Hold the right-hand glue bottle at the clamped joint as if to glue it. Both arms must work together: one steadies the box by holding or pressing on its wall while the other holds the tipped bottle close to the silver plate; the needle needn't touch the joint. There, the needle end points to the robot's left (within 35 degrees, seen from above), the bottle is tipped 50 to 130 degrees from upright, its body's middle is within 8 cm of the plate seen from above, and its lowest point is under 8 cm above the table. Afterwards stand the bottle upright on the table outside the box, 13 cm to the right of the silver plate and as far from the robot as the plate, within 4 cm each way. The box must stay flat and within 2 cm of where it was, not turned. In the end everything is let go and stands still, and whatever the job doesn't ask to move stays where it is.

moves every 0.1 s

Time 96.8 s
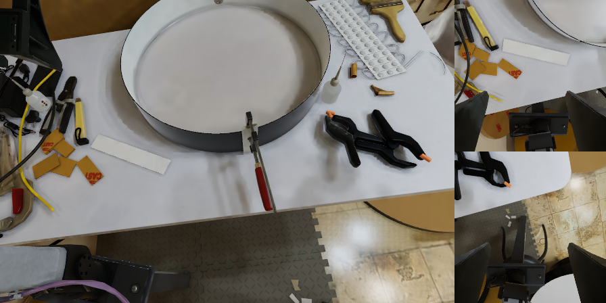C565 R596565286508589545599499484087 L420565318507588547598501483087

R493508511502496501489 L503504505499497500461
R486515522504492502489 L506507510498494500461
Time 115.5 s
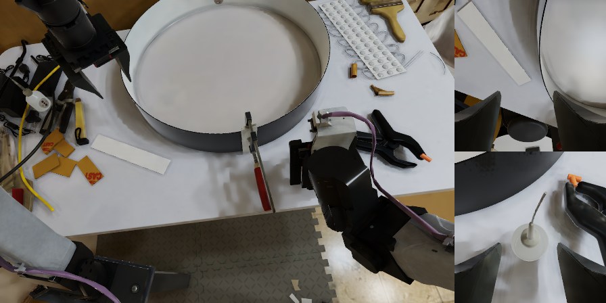C565 R529628305493547588600498509063 L433597331487598514581503558059

R506473471
R509468473
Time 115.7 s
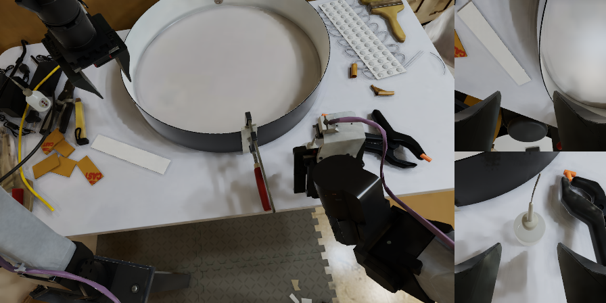C565 R530623299493547588600497509063 L433597331487598514581503558059

R509465477501502502500
R506477487502502502500
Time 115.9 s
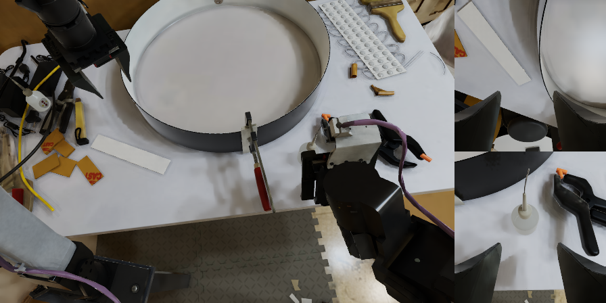C565 R531617295493547588600498509063 L433597331487598514581503558059

R501488497502502502500
hold
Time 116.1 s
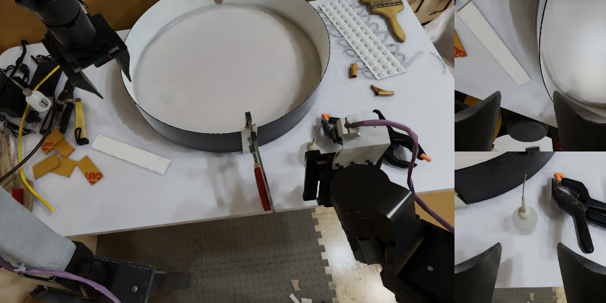C565 R532616295493545589600499508063 L433597331487598514581503558059

hold
hold
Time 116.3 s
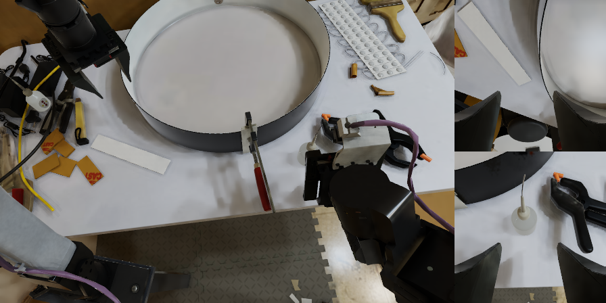C565 R532616295494545589600499508063 L433597331487598514581503558059

hold
hold
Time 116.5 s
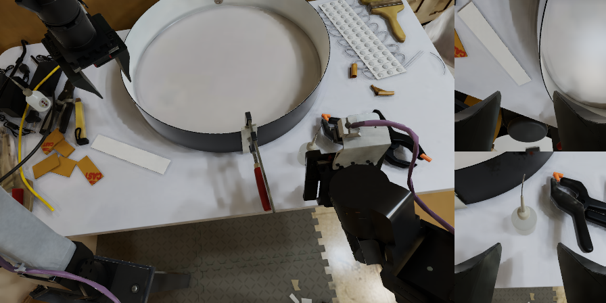C565 R532616295494545589600499508063 L433597331487598514581503558059

hold
hold
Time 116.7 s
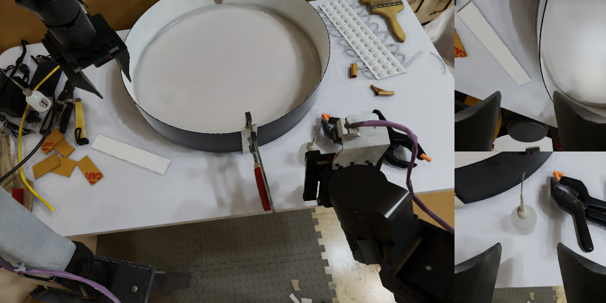C565 R532616295494546589600498507063 L433597332487598514581503558059

R499499501
R499498502
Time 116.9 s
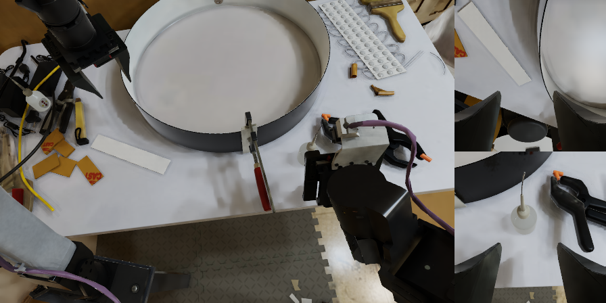C565 R532616295494546589600498507063 L433597332487598514581503558059

R499498501
hold
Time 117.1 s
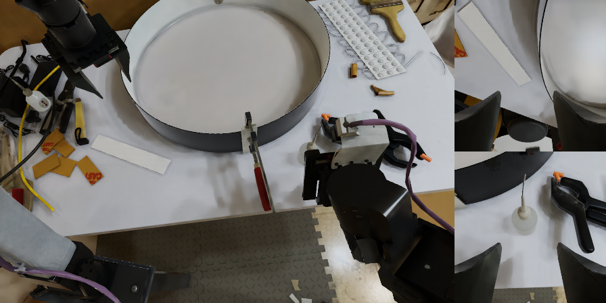C565 R532616295494546589600499507063 L433597332487598514581503558059

hold
hold
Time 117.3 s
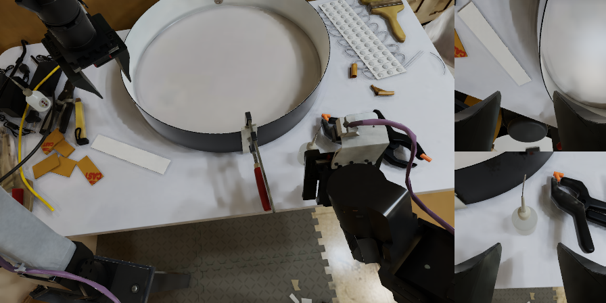C565 R532616295494546589600499507063 L433597332487598514581503558059

hold
hold
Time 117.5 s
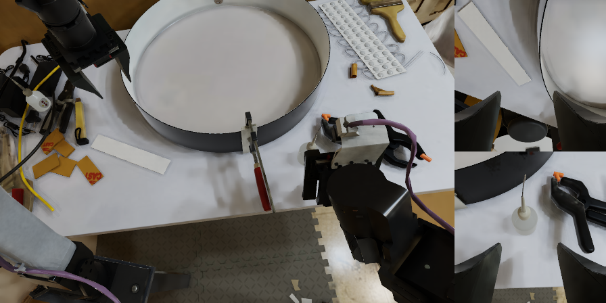C565 R532616295494546589600499507063 L433597332487598514581503558059

hold
hold
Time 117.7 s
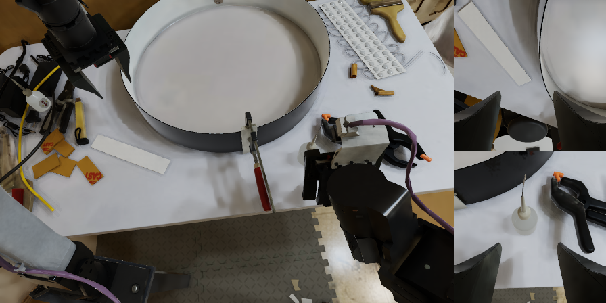C565 R532616295494546589600499507063 L433597332487598514581503558059

hold
hold
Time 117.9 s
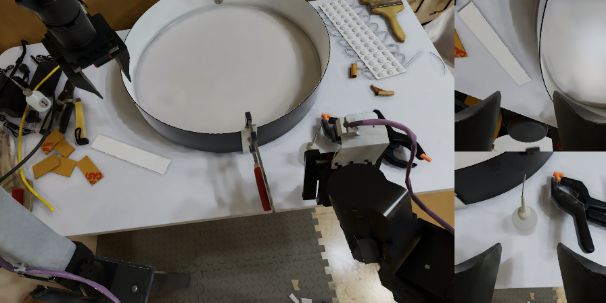C565 R532616295494546589600499507063 L433597332487598514581503558059

hold
hold
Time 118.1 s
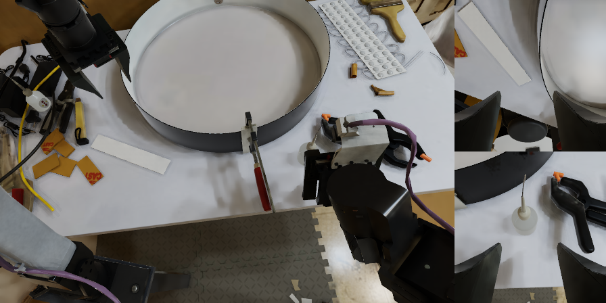C565 R532616295494546589600499507063 L433597332487598514581503558059

done
